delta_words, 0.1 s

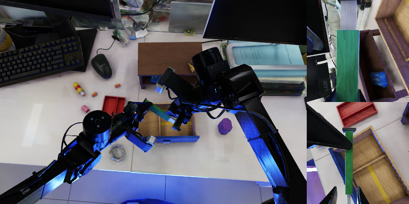R 48 577 209, -55 83 5, 46 25 86, 24. L -18 604 228, 72 30 62, -28 95 -13, 22. Camera 769, 0 93 37, 100 0 0

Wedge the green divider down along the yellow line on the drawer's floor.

R away 1 tipaway 0 open 1 L up 4 away 2 tipaway 1 close 22
